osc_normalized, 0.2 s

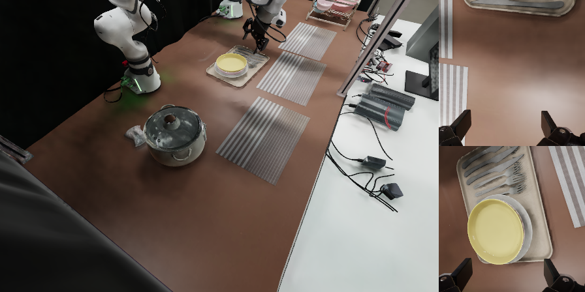R 461 -187 219, -36 12 -92, 87 -30 -38, 88. L 334 293 174, 18 2 -98, -98 -7 -18, 88. Camera 825 -1094 762, -28 47 -84, 86 52 0

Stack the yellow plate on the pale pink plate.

done
